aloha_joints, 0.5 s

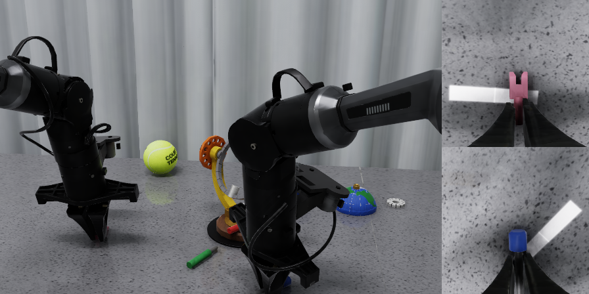R joints 50 97 -71 -14 59 106, 274 -71 14, 26 -1 -97, -72 -67 -19, 5. L joints -17 102 -76 2 53 -22, 382 195 14, 25 -4 -97, 6 -100 6, 6. Camera -311 -83 391, 94 12 -32, 13 -99 0
[-0.293, 1.788, -1.321, 0.041, 0.922, -0.381, 0.06, 0.876, 1.693, -1.240, -0.253, 1.033, 1.849, 0.05]

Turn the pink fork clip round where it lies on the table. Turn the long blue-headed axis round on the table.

[-0.295, 1.793, -1.319, 0.011, 0.893, -0.370, 0.00, 0.878, 1.699, -1.245, -0.275, 1.047, 1.854, 0.01]
